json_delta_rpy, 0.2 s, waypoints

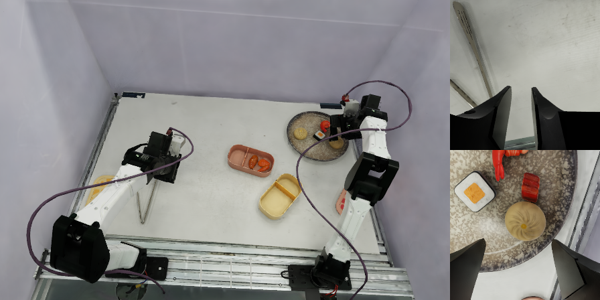R 535 -450 76, 50 7 -86, 16 -99 2, 79. L 291 224 121, 48 -13 -87, -26 -96 0, 25. Camera -123 32 950, 54 0 -84, 5 -100 3

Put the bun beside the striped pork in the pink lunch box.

{"right": {"position": {"x": 11.9, "y": -5.1, "z": 4.2}, "rotation": {"roll": 1.2, "pitch": -2.7, "yaw": 3.5}, "grip": 0.97}, "left": {"position": {"x": 0.0, "y": 0.8, "z": -0.3}, "rotation": {"roll": 0.1, "pitch": -0.4, "yaw": -0.1}, "grip": 0.32}}
